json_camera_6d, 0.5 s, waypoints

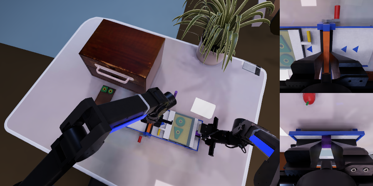R 282 199 733, -61 10 79, -32 87 -36, 20. L 53 134 712, 2 39 92, -95 -29 14, 13. Camera 803, -2 -39 -92
{"right": {"position": [0.282, 0.199, 0.733], "rotation": [0.721, 0.476, 0.503, -0.325, 0.874, -0.361], "gripper": 0.020}, "left": {"position": [0.053, 0.134, 0.712], "rotation": [-0.322, 0.875, -0.362, -0.946, -0.289, 0.145], "gripper": 0.013}}

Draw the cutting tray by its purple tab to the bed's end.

{"right": {"position": [0.286, 0.201, 0.733], "rotation": [0.734, 0.477, 0.484, -0.325, 0.872, -0.368], "gripper": 0.000}, "left": {"position": [0.041, 0.148, 0.725], "rotation": [-0.331, 0.856, -0.397, -0.944, -0.308, 0.120], "gripper": 0.000}}
